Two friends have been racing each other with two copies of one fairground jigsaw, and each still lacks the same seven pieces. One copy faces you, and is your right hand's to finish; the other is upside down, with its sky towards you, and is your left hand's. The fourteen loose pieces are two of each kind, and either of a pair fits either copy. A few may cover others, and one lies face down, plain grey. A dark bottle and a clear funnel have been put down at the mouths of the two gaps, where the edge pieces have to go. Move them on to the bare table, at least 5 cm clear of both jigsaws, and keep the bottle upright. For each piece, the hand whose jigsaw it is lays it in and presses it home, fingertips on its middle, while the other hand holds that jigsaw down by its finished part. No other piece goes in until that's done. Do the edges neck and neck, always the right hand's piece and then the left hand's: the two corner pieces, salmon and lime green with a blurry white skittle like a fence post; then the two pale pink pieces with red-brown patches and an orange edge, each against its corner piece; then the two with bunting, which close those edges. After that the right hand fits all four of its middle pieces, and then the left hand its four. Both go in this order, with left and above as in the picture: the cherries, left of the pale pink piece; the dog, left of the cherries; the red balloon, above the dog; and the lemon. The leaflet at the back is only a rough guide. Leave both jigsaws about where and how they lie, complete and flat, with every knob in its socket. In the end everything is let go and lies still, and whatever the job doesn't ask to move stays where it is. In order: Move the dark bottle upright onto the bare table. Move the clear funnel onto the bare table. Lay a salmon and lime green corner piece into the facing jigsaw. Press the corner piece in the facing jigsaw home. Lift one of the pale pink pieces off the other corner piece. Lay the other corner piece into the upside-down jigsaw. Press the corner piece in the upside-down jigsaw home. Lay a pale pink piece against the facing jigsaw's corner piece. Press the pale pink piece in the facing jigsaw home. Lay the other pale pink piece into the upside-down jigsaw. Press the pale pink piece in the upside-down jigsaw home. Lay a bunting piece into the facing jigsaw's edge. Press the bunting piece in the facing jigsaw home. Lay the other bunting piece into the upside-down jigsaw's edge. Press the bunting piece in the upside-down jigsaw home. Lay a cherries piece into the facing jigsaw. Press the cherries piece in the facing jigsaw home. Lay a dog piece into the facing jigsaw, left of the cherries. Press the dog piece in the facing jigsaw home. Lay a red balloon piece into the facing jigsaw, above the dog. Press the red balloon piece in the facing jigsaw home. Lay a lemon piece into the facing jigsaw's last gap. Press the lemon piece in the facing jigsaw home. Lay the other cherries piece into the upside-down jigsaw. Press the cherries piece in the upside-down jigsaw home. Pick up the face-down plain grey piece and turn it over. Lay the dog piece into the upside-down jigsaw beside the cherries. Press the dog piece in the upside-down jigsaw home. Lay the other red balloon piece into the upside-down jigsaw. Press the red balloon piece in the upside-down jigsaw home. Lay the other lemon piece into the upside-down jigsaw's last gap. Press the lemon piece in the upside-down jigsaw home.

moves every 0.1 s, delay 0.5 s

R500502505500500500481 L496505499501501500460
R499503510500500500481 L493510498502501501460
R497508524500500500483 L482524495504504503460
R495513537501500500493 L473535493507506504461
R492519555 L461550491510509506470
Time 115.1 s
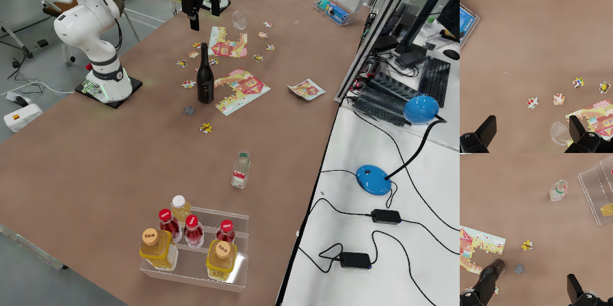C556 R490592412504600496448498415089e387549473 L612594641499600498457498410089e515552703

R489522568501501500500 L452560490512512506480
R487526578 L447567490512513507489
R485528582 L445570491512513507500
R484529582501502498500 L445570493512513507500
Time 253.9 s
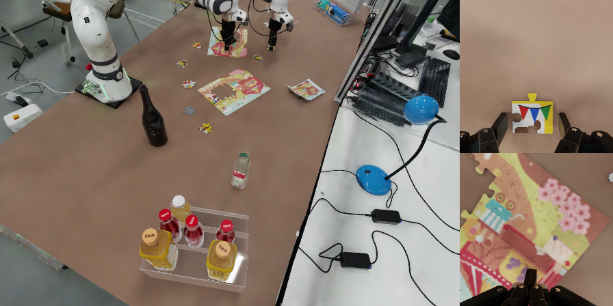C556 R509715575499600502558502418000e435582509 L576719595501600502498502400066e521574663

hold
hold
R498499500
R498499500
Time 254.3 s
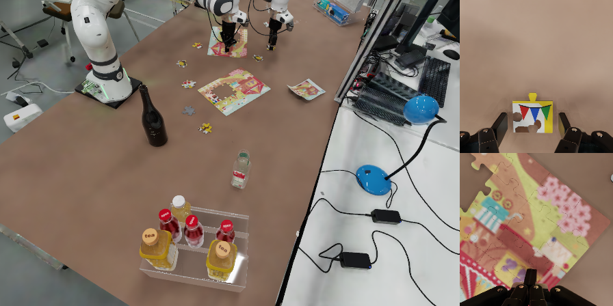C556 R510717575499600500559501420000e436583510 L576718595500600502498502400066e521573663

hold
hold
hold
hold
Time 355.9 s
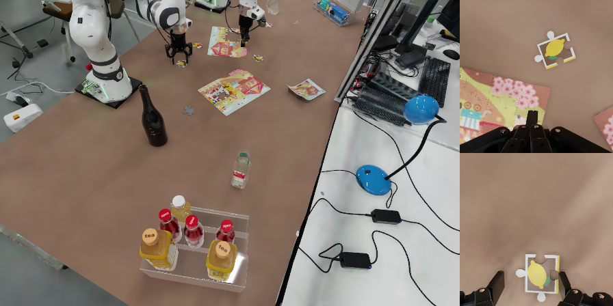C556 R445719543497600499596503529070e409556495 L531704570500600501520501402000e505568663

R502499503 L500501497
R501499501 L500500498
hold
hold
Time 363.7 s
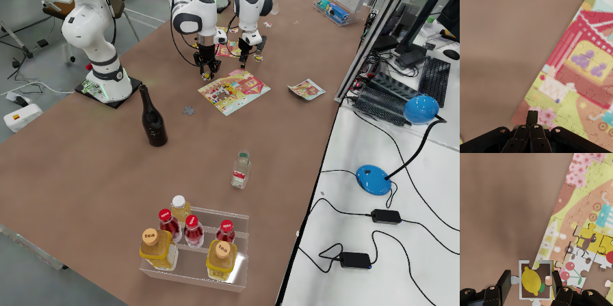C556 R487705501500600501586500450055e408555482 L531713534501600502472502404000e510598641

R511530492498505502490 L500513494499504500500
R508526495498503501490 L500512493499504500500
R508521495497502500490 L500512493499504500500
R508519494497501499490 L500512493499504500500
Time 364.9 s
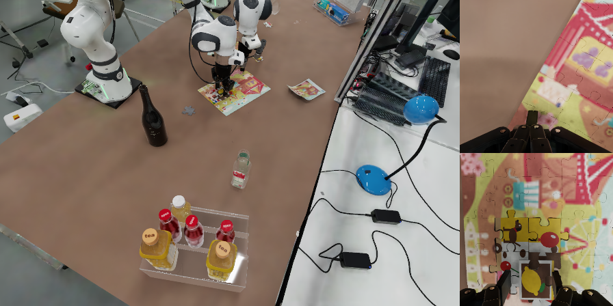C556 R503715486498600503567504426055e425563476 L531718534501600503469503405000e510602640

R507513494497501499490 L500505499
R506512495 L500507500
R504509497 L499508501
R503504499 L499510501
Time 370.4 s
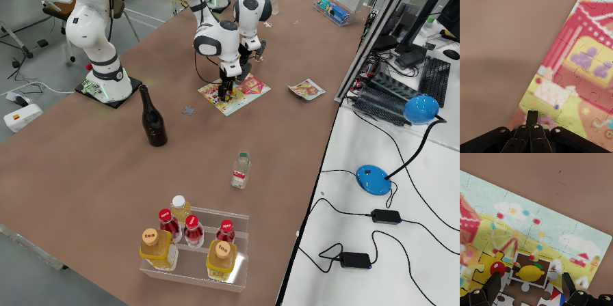C556 R510716478502600502454503411078e427565480 L531719533501600502469502405000e510603640

R500506501499503502500 L499513503
R502503501499503501500 L499513503
R503501501 L499513503
R503500501 L499513503
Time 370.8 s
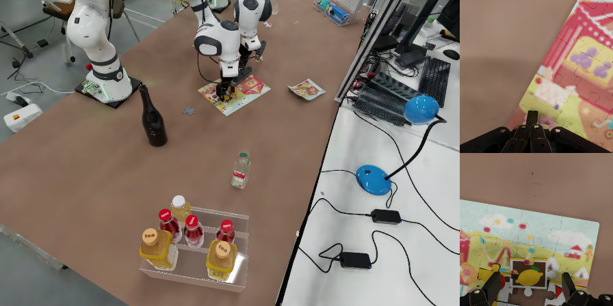C556 R510716477502600502437503422078e428566481 L531719533501600502469502405000e510603640

R502499501 L499513503
R502499501 L499513503
R502499501 L499513503
L499513503
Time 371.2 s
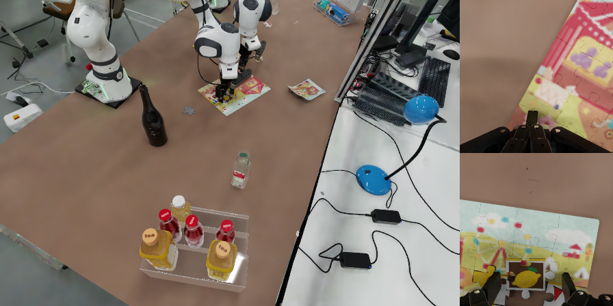C556 R510718477501600502436502423078e429567482 L531719533501600502469502405000e510603640

L499513503
L499513503
R498500499 L499513503
R498500499 L499513503
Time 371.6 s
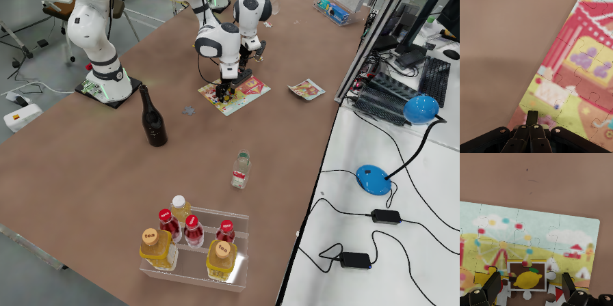C556 R510718477501600501435502424078e429567482 L531719533501600502469502405000e510603640

L499513503
L499513503
L499513503
L499513503
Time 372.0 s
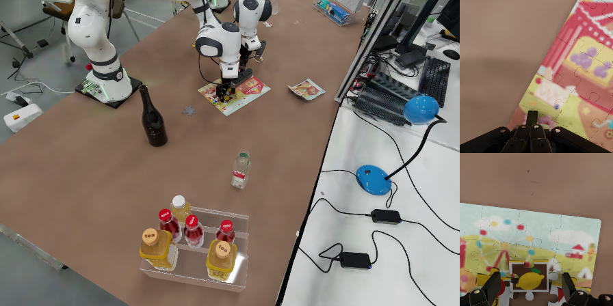C556 R511718477501600501434502425078e429567483 L531719533501600502469502405000e510603640

L499513503
R500495500500498501500 L499513503
R499491500 L499513503
R500494499 L499513503
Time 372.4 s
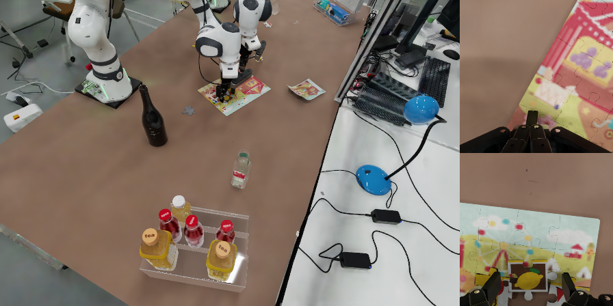C556 R510718477501600501434501425078e429567483 L531719533501600502469502405000e510603640

R499497499 L499513503
R498500498 L499513503
R498501498 L499513503
R498501498 L499513503
R498501498 L499513503
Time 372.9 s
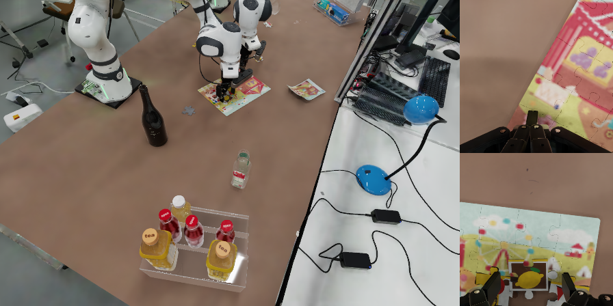C556 R511717478500600501434501425078e429567483 L531719533501600502469502405000e510603640

R498501498 L499513503
R498501498 L499513503
R498501498 L499513503
R498501498 L499513503
R498501499 L499513503
R498500499 L499513503
L499513503
L499513503
L499513503
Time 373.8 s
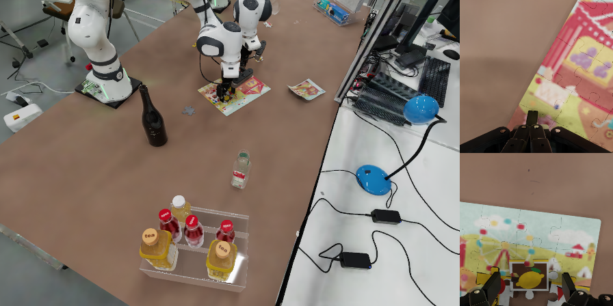C556 R511717478500600501435500424078e429567483 L531719533501600502469502405000e510603640

L499513503
L499513503
L499513503
R501500501 L499513503
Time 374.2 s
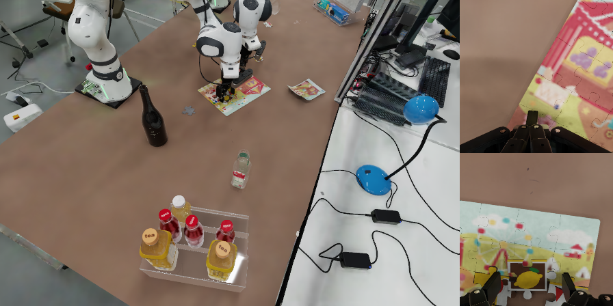C556 R510718477499600501435500424078e429567483 L531719533501600502469502405000e510603640

R501502501 L499513503
R501503501 L499513503
R500504501 L499513503
R501506501 L499513503
R501507501500499499500 L499513503
R502507501 L499513503
R502508501 L499513503
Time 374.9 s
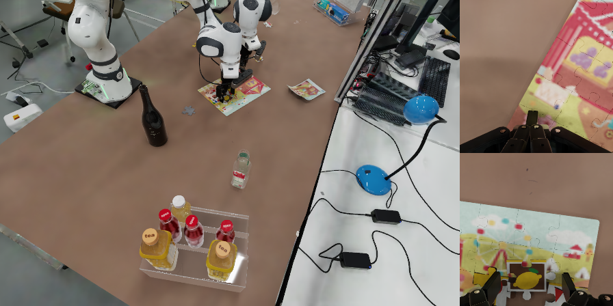C556 R510718477499600501435500424078e429567483 L531719533501600502469502405000e510603640

R502508500 L499513503
R502507500 L499513503
R502506500 L499513503
R503505500 L499513503
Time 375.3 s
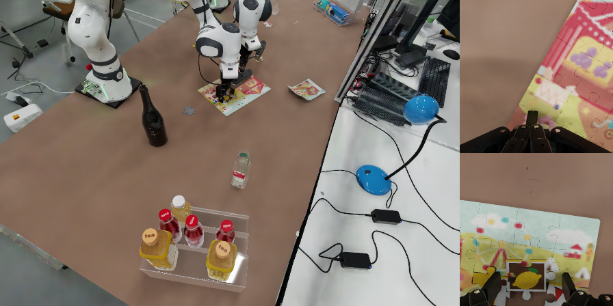C556 R510718477500600501436501423078e429567483 L531719533501600502469502405000e510603640

R503505500 L499513503
R503504500 L499513503
R503503500 L499513503
R503502501 L499513503
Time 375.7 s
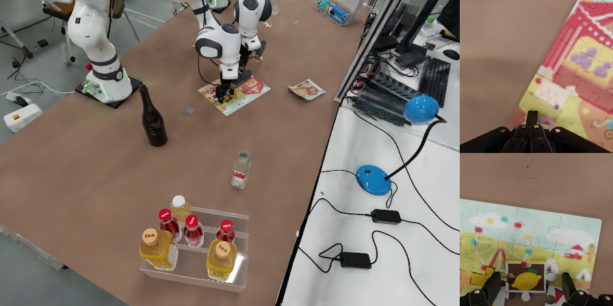C556 R510719477500600501436501423078e430568483 L531719533501600502469502405000e510603640

R503500501 L499513503
R503500501 L499513503
R502500501 L499513503
L499513503
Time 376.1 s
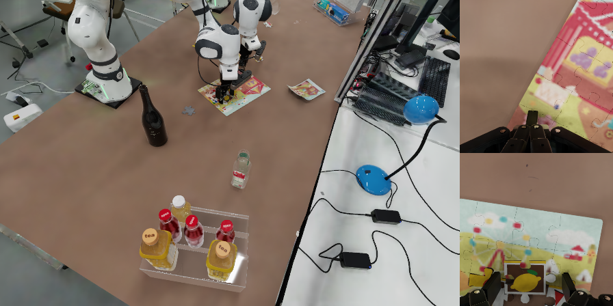C556 R510720477500600500436501423078e430568482 L531719533501600502469502405000e510603640

L499513503
L499513503
L499513503
R499499500500501500495 L499513503
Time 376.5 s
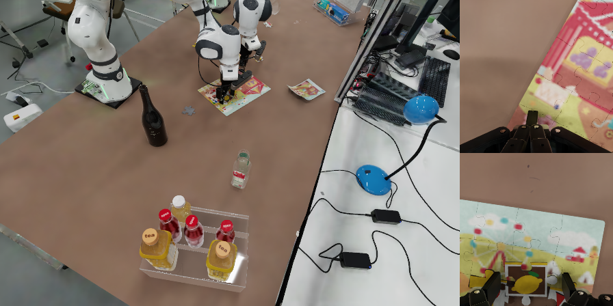C556 R510721477501600500436501423078e431568483 L531719533501600502469502405000e510603640

R499499500500501500495 L499513503
L499513503
L499513503
L499513503
L499513503
L499513503
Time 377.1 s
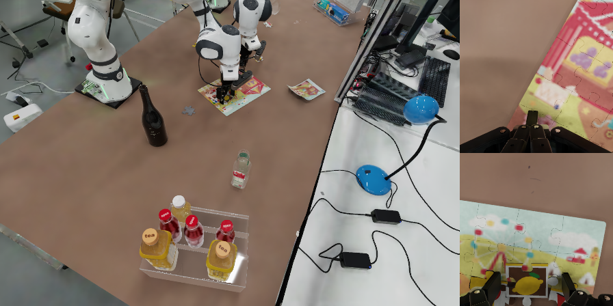C556 R511721477501600500436501423075e431569483 L531719533501600502469502405000e510603640

L499513503
R499499500500501500491 L499513503
R499499500500500500491 L499513503
R499499500500500500485 L499513503
R497501500500500501492 L499513503
R497501500500500501492 L499513503
R497501500500500501493 L499513503
R497501500 L499513503
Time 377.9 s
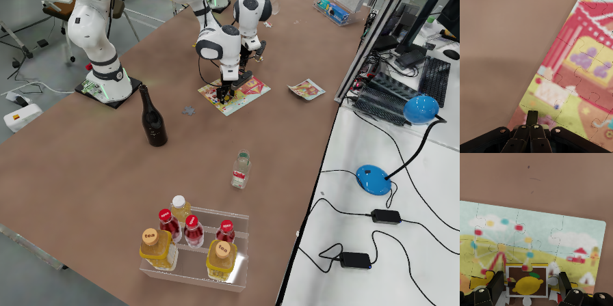C556 R511720477501600501436501423068e431569483 L531719533501600502469502405000e510603640

R497501500 L499513503
R497501500 L499513503
R497501500 L499513503
R498501500 L499513503
R498501500 L499513503
R498501500 L499513503
R498501500 L499513503
R498499500500500501460 L499513503
R498496500 L499513503
R498492500 L499513503
R499487500 L499513503
R494483507500507499490 L499513503
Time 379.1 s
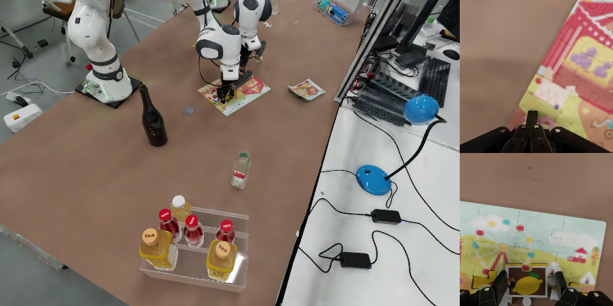C556 R511720477501600501436501423063e431568483 L531719533501600502469502405000e510603640

R489479514500514498490 L499513503
R488482516499514498490 L499513503
R489486516500511497490 L499513503
R494492511500506497490 L499513503
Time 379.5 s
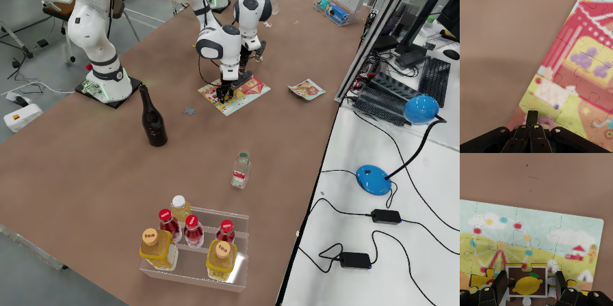C556 R510720477499600501435500424063e430568483 L531719533501600502469502405000e510603640

R500497505500503497490 L499513503
R505499501500502496490 L499513503
R508500500500501496490 L499513503
R510501500500500495490 L499513503
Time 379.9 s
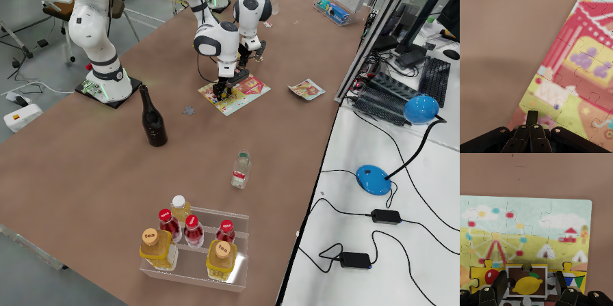C556 R506718480498600501427499431063e428566484 L531719533501600502469502405000e510603640

R512501500500500495490 L499513503
R512502500500500495490 L499513503
R513502500500500495490 L499513503
R513501500500500495490 L499513503
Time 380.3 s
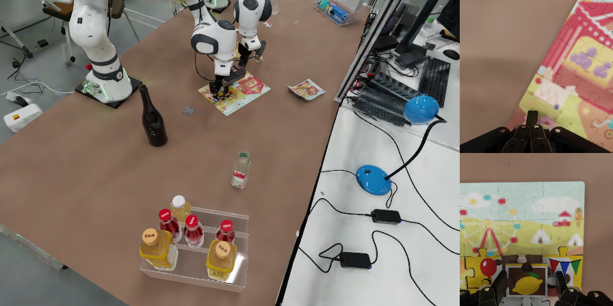C556 R502718482496600501425498434063e426565485 L531719533501600502469502405000e510603640

R513501501500499495490 L499513503
R513500501500499495490 L499513503
R513499501500499496490 L499513503
R513499501500499496490 L499513503
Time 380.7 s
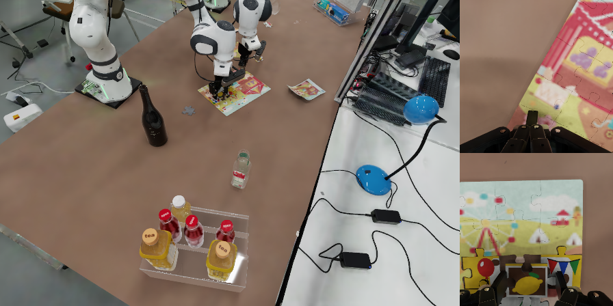C556 R502719482497600501424498435063e427565485 L531719533501600502469502405000e510603640

R513498501500499496490 L499513503
R511499501500499496490 L499513503
R508499502 L499513503
R505500502 L499513503
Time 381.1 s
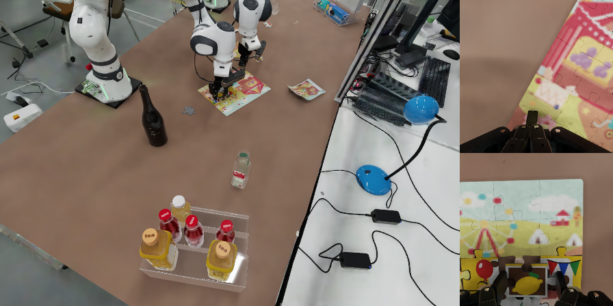C556 R502720482497600501424498435063e427566485 L531719533501600502469502405000e510603640

R503500501 L499513503
L499513503
L499513503
L499513503
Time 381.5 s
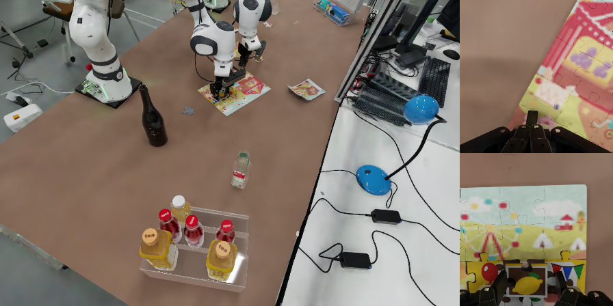C556 R504719482500600501424500435063e427566485 L531719533501600502469502405000e510603640

L499513503
L499513503
L499513503
R500501499 L499513503
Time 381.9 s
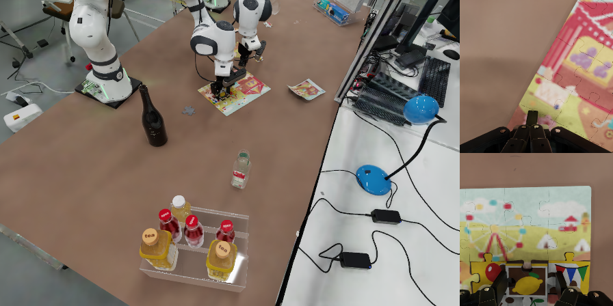C556 R505719482501600501425501434063e427566485 L531719533501600502469502405000e510603640

R501502499 L499513503
R501502499 L499513503
L499513503
L499513503
L499513503
L499513503
L499513503
L499513503
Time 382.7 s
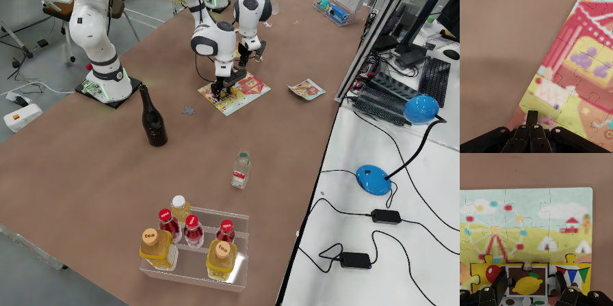C556 R506720482501600501425501434063e428566485 L531719533501600502469502405000e510603640

L499513503
R499500500 L499513503
R498500500 L499513503
L499513503
L499513503
L499513503
L499513503
L499513503
L499513503
L499513503
L499513503
L499513503
L499513503
L499513503
L499513503
L499513503
R500499500500500500514 L499513503
L499513503
L499513503
R500499500500500500496 L499513503
R500499500500500500488 L499513503
R500499500500500500488 L499513503
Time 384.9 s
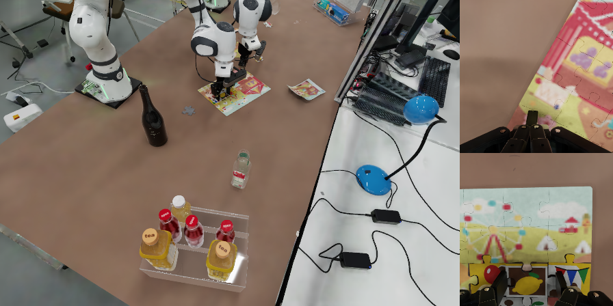C556 R505720482500600501425501434063e428566485 L531719533501600502469502405000e510603640

L499513503
L499513503
L499513503
L499513503
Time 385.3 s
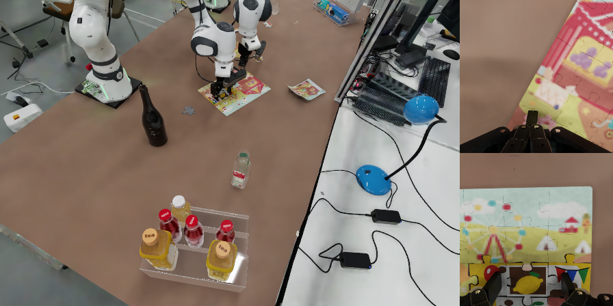C556 R505720482500600501425501434072e428566485 L531719533501600502469502405000e510603640

R500494500500500500505 L499513503
R500490500500500500505 L499513503
R500487502500500500460 L499513503
R498487505500500500460 L499513503
R496491504500500501460 L499513503
R494496504499500502460 L499513503
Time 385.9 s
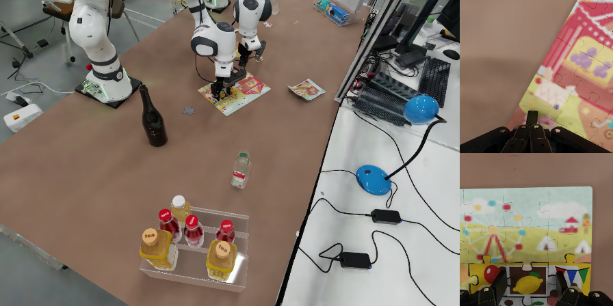C556 R505720482500600501425501434064e428566485 L531719533501600502469502405000e510603640

R494499503499500502460 L499513503
R494502503499500502460 L499513503
R495503502499500502468 L499513503
R496503501499501502477 L499513503
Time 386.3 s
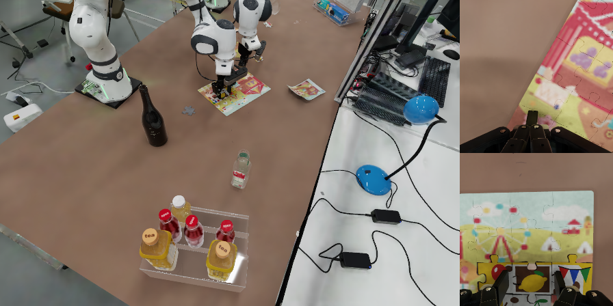C556 R507717482502600501425503434056e427565485 L531719533501600502469502405000e510603640

R496504501499501502487 L499513503
R497504501 L499513503
R497505501 L499513503
R498505501 L499513503
